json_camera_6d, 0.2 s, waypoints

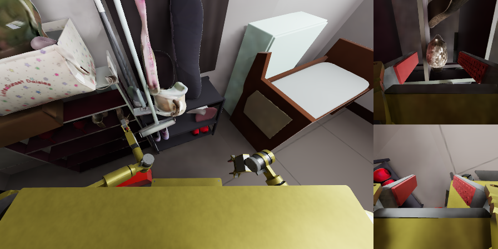R 297 293 866, -16 43 89, -2 90 -44, 71. L -430 -5 884, -53 -72 44, 4 -54 -84, 77. Base. Camera 596, 0 -55 -83
{"right": {"position": [0.297, 0.293, 0.866], "rotation": [0.986, 0.090, 0.137, -0.020, 0.897, -0.441], "gripper": 0.071}, "left": {"position": [-0.430, -0.005, 0.884], "rotation": [-0.846, 0.430, -0.314, 0.038, -0.540, -0.841], "gripper": 0.077}, "base": [0.000, 0.000, 0.000]}

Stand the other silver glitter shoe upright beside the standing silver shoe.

{"right": {"position": [0.297, 0.292, 0.866], "rotation": [0.987, 0.082, 0.139, -0.014, 0.899, -0.438], "gripper": 0.072}, "left": {"position": [-0.432, -0.009, 0.886], "rotation": [-0.845, 0.433, -0.315, 0.035, -0.543, -0.839], "gripper": 0.078}, "base": [0.000, 0.000, 0.000]}
